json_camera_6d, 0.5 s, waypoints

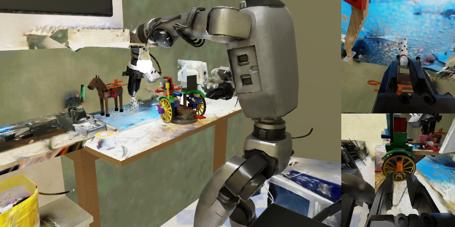R 142 -62 1013, -84 29 -46, -53 -22 82, 21. L -136 -78 1002, -22 89 41, -49 27 -83, 18. Camera 302, 0 -96 -29
{"right": {"position": [0.142, -0.062, 1.013], "rotation": [-0.133, -0.930, -0.341, -0.531, -0.224, 0.817], "gripper": 0.021}, "left": {"position": [-0.136, -0.078, 1.002], "rotation": [0.847, 0.379, -0.373, -0.485, 0.266, -0.833], "gripper": 0.018}}

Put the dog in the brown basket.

{"right": {"position": [0.142, -0.062, 1.013], "rotation": [-0.134, -0.931, -0.340, -0.530, -0.222, 0.818], "gripper": 0.021}, "left": {"position": [-0.135, -0.105, 0.993], "rotation": [0.848, 0.371, -0.379, -0.488, 0.265, -0.832], "gripper": 0.000}}
